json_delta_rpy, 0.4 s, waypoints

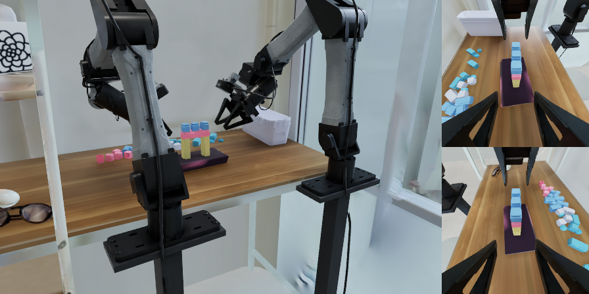R 298 -71 120, 7 82 -58, 99 -10 -3, 60. L 322 101 121, -12 -81 -58, -99 13 1, 59. Camera -516 413 370, 82 -48 -32, -50 -86 0

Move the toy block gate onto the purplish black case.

{"done": true}
